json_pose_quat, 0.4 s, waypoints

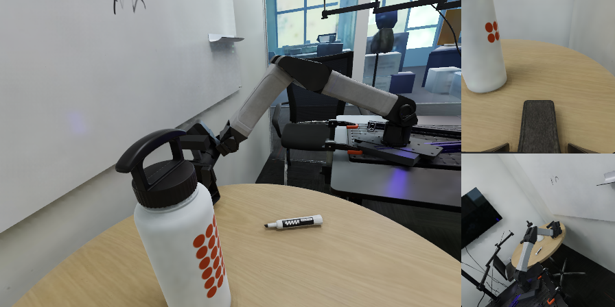R 576 -209 16, 82 53 -22, 54 -84 0, 73. Camera 710 212 354, -50 -75 -42, -79 60 -12
{"arm": {"position": [0.576, -0.209, 0.016], "rotation": [0.175, -0.750, -0.222, -0.598], "gripper": 0.073}}

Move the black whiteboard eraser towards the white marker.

{"arm": {"rotation": [0.175, -0.750, -0.221, -0.598], "gripper": 0.034}}
